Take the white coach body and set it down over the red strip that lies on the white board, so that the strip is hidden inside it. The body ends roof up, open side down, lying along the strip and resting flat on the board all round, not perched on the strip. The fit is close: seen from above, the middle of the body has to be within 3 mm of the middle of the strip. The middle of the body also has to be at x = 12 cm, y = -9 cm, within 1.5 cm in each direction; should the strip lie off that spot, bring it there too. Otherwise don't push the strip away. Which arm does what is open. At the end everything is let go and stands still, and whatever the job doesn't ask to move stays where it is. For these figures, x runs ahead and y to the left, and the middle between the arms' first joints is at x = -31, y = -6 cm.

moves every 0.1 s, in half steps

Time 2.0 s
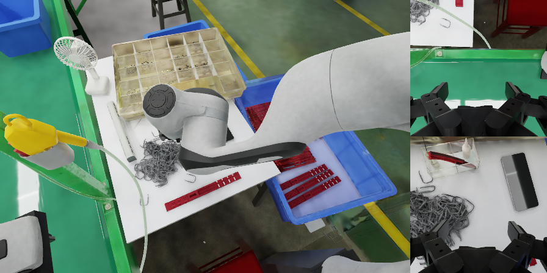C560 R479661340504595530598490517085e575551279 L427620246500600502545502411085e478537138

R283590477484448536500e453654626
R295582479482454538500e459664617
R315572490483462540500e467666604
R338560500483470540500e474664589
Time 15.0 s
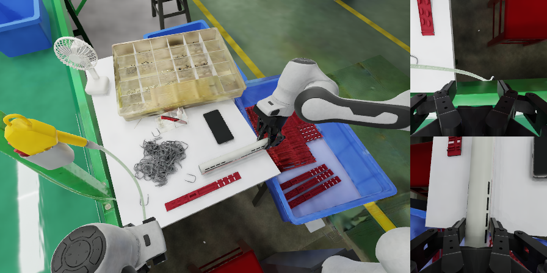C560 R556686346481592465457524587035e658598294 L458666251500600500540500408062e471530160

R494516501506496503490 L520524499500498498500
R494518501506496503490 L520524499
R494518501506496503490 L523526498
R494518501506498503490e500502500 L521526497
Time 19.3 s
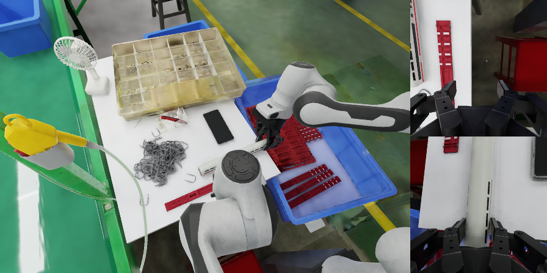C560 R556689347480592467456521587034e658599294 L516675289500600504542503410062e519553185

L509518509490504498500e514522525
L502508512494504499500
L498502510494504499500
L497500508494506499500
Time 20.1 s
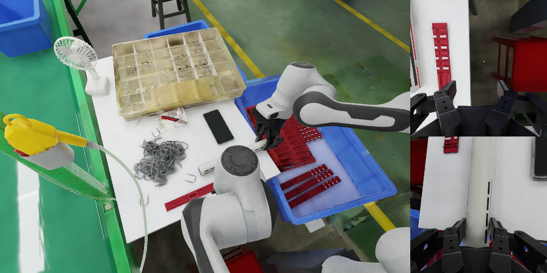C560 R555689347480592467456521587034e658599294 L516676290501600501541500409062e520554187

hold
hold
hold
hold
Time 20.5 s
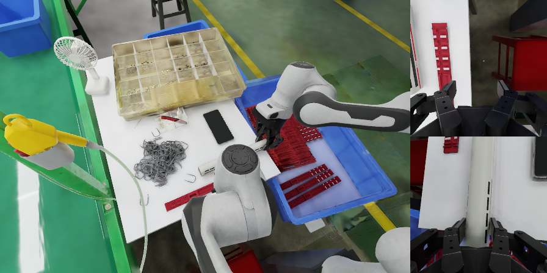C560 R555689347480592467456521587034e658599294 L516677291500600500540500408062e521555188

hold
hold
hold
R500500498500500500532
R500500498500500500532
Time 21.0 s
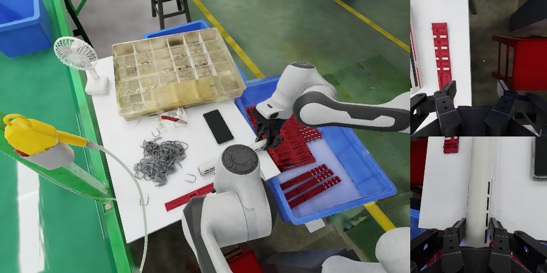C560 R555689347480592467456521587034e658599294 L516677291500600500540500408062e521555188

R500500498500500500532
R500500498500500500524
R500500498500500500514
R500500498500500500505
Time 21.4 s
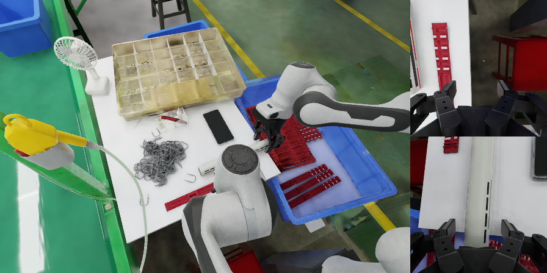C560 R555689347480592467456521587066e658599294 L516677291500600500540500408062e521555188

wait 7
R503478505
R507458509
R518430517
R530412525
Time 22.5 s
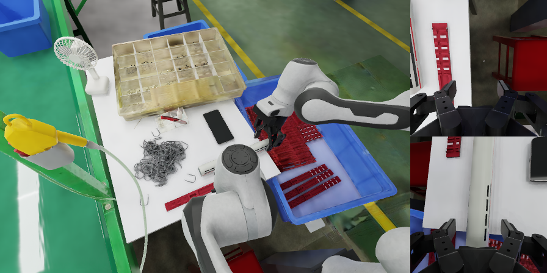C560 R555684347480592467456521587066e658597294 L516677291500600500540500408062e521555188

R538414526
R556422529502500498500 L504500511
R570434530 L510500524
R580438531504498501500 L516500537
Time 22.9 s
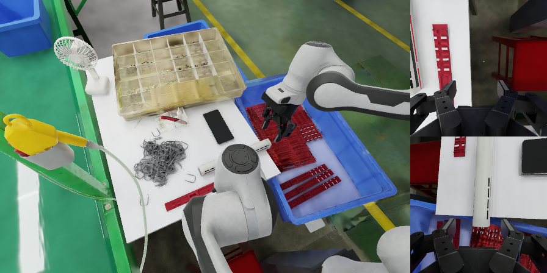C560 R562673351481593469458521588066e661592290 L517676291501600501540500408062e521555188

R567452525 L516500539
R571458524504498501500 L522504552
R575462522504498501500 L525508561
R585462524504498499500 L529512572495498505500
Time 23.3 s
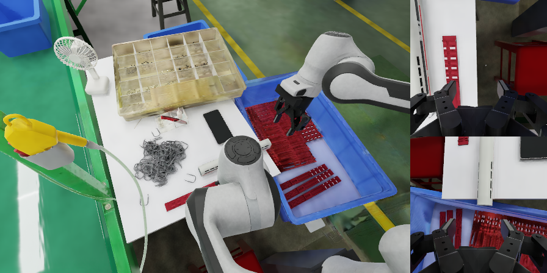C560 R573667355481594471458519589066e664589285 L520674297503600502540501408062e521556191

R571466522 L524514563495498505500
R575464522504500501500 L524518567495498507500
R579462523506500501500 L525518571495498507500
R587460526506498501500 L530518578495498507500
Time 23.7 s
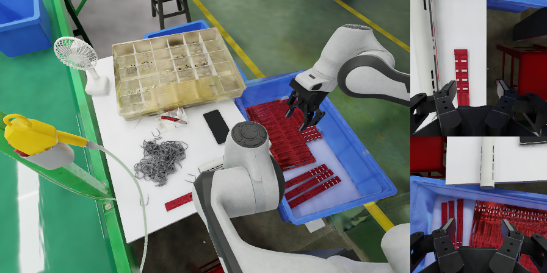C560 R583663358481595474460517590066e668587280 L525673305503600502540501408062e523560196

R575464522 L523520569495498507500
R577464523504498499500 L526520575495500507500
R579464523504498499500 L529522584494500509500
R575464522504498499500 L529522582495500507500
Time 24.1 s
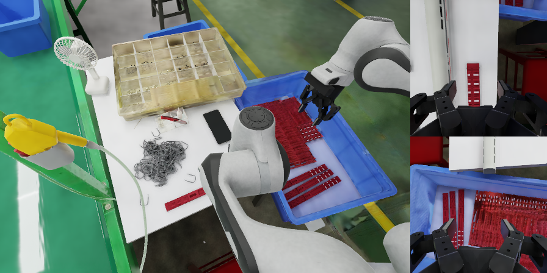C560 R593660361481595476461515591066e670586276 L529673313504600502540501408062e524565201

R556472517 L532526590494498509500
R535480510 L532530592494498509500
R517486505 L531532586494498509500
R508490501 L527538581494500509500
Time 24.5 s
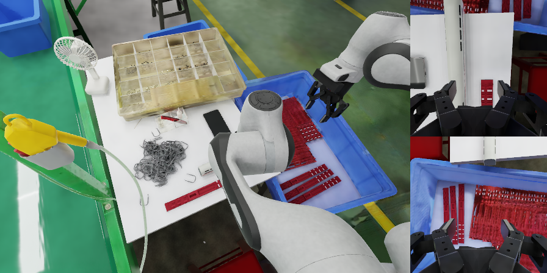C560 R599658362482596478461514591066e671585274 L535673326504600503541501409062e524573211

R508490501 L525542573494500509500
R508490501 L520544564492500509500
R508492503 L516542553492500509500
R506494503 L508538540492500509500
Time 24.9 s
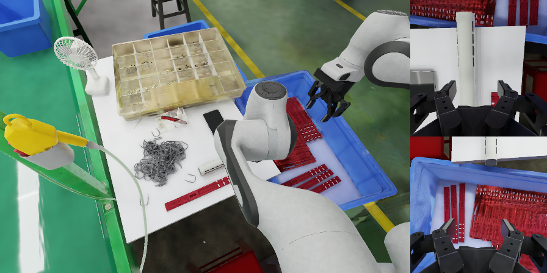C560 R600657362482596477460514590066e671585274 L539675334503600502540501409062e523580218

R504496503 L505538531495498507500
L504536527495498507500
L502536523495498507500
L503536521493500507500
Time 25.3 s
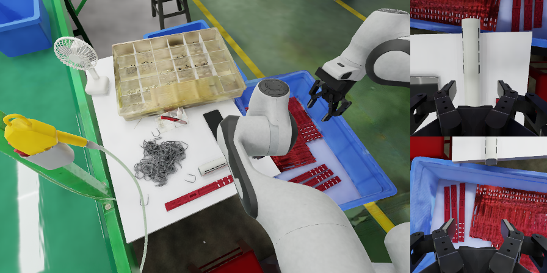C560 R600656363482596477460514590066e671585274 L541676337502600503540502409062e522584221

L501536520493500505500
L500538522493498505500
L497536520493498505500
L496534514493498505500
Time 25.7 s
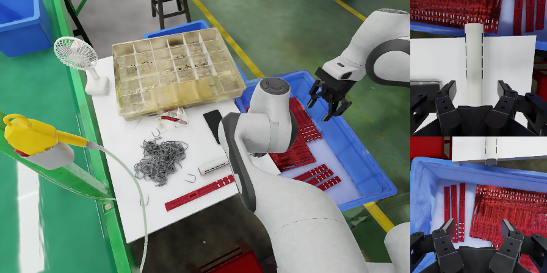C560 R600656363482596477460514590066e671585274 L542677340502600502540501408062e521586223

L494530509493498505500
L493528505495498505500
L493526503495498505500
L491526503495498505500
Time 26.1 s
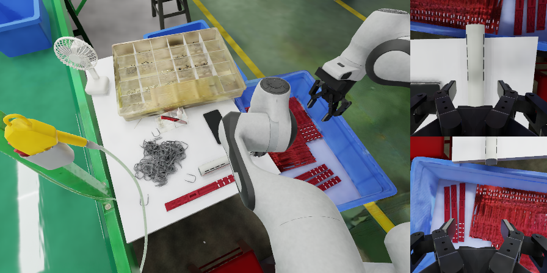C560 R600656363482596477460514590066e671585274 L542679340502600502541501409062e521588224

L491524503495500505500
L493516505
L495506503
hold
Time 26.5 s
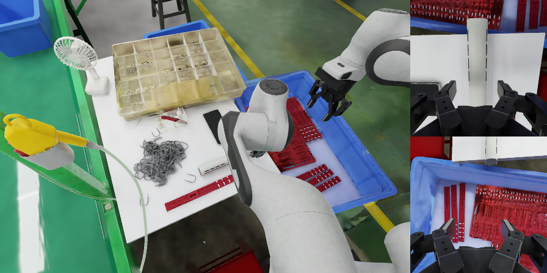C560 R600656363482596477460514590066e671585274 L541682341500600500541500409062e520590226

L502494498
L503494496
L501496496
L499498496
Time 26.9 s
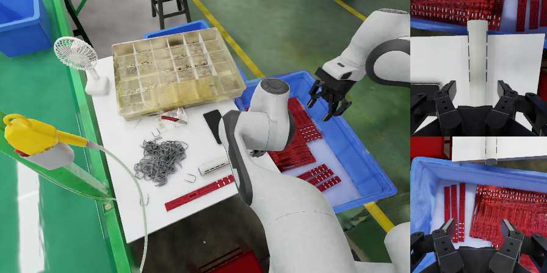C560 R600656363482596477459514590066e671585274 L541681341500600500540500409062e520591226

L499498496
L499498496
L499498496
L499498496
L499498496
L503516496
L506534499
L506550499
L506560503
L501558508
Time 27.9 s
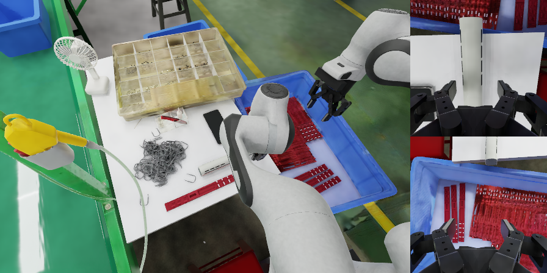C560 R600656363482596477459514590066e671585274 L542686339499600498540498408062e520592226

L502550514
L503538519505498497500
L505528519505498497500
L507518519505498495500
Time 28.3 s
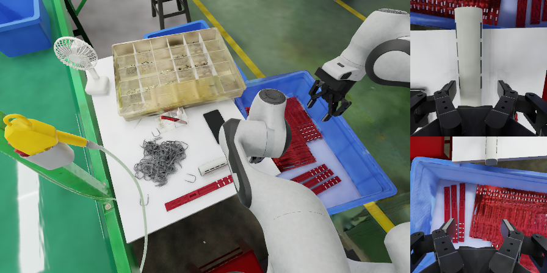C560 R600656363482596477459514590066e671585274 L541690338498600497540498409062e520594227

L509514522507498495500
L511512522507498495460
L511512520507498495460
L511512518505498495460
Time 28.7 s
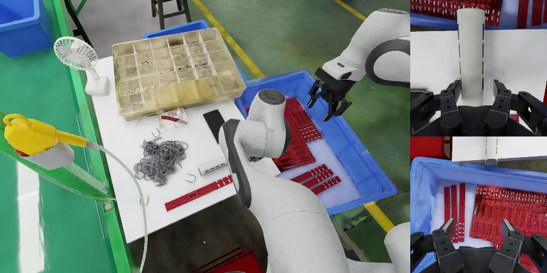C560 R600656363482596477459514590066e671585274 L542691339499600498541499409045e520594227

L508512515505500497460
L504510513502500498460
L503506509502500500469
L501506504500500500469
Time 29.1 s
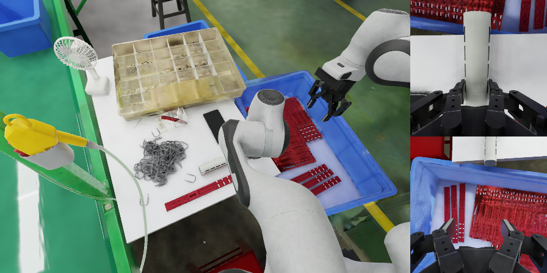C560 R600656363482596477459514590066e671585274 L542691341500600500541500409031e520595228

L502506502500500500469
L500506500
L500506500
L500506500
L500506498
L499488496
L497472493
L493444481
L487416469
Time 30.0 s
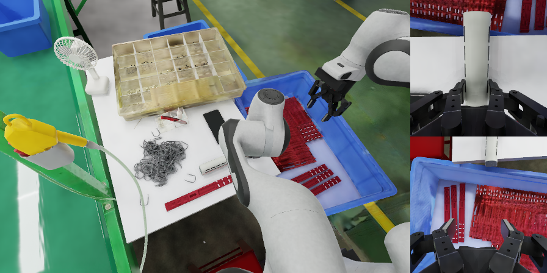C560 R600656363482596477459514590066e671585274 L542690341500600501541500409031e520595227

L475414441
L464422409498500502490
L456438385
L448458372501502504490
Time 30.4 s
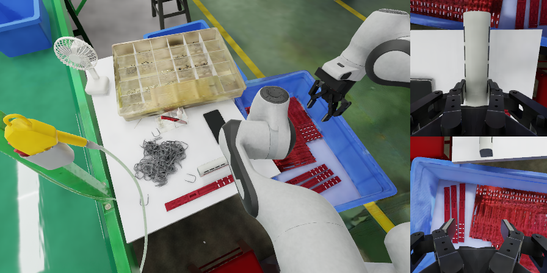C560 R600656363482596477460514590066e671585274 L540682336499600502542502410031e524587220

L442474367505504507490
L439482363509504508490
L450484385505504507490
L448486382505504505490
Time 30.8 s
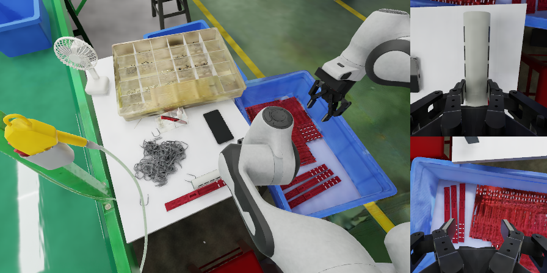C560 R600656363482596477460514590066e671585274 L535682323494600508542510410031e529579207

L448486382505504505490
L443486377507504507490
L452486393505504505490
L456488394504504503490
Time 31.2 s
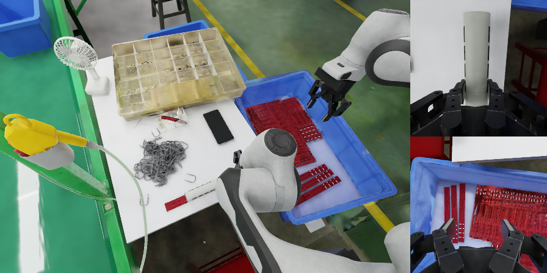C560 R600656363482596477460514590066e671585274 L530682313489598514542517411031e532573195

L457490400504504503490
L457492404504504503490
L460492408
L468494422500506500490
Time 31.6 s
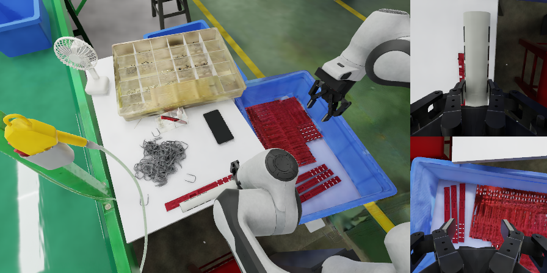C560 R600656363482596477460514590066e671585274 L526682305486597518541522412031e533570187

L473494429
L474494437498504500490
L475494439
L477494442
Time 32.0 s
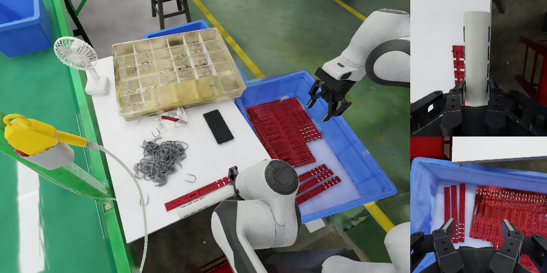C560 R600656363482596477460514590066e671585274 L524682301485597520541525412031e533569183

L479494442496504499490
L479494444
L479496444498504500490
L480496448
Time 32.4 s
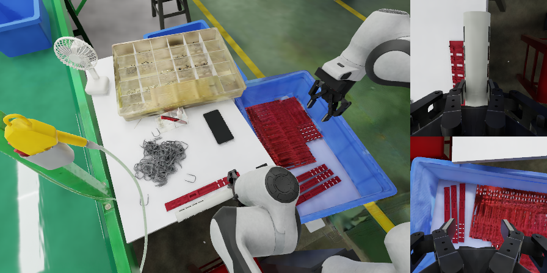C560 R600656363482596477460514590066e671585274 L523681298484596522540526412031e533568181

L483496453496504499490
L485496457494504497490
L486496461494504497490
L486496463492504497490
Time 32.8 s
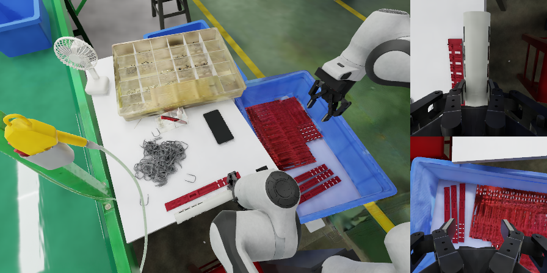C560 R600656363482596477460514590066e671585274 L523681297484596522540527412031e533567179

L488496464492504497490
L489496466494504497490
L492498472494502497490
L495500483
